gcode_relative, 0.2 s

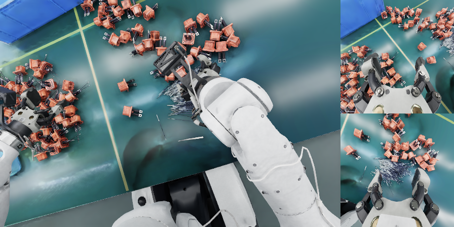R 368 -259 149, 60 22 -77, 41 -91 6, 85. L 457 156 168, 67 -50 -55, -59 -80 1, 92. Camera 209 -269 713, 14 17 -98, -32 -93 -21

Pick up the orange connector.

T1 G91 G1 X-16.0 Y-4.3 Z-9.9 A-1.5 B2.2 C2.6 S78.5
T2 G91 G1 X-0.2 Y-15.9 Z-10.7 A-0.5 B-0.5 C-4.9 S86.4
